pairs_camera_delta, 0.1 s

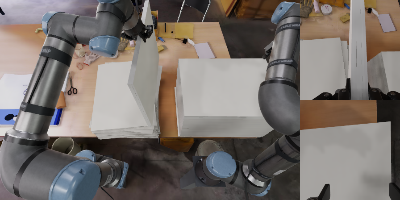R 627 -209 859, -19 50 84, 98 15 13, 88. L -35 -262 720, 23 6 97, 97 -4 -23, 22. Camera 1030, -2 -52 -85

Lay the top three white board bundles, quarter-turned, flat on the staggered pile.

R: position x=+0 y=+0 z=+0 | L: position x=-11 y=+2 z=+16 rotation rx=+0.9 ry=+0.2 rz=-0.2 grip=-22
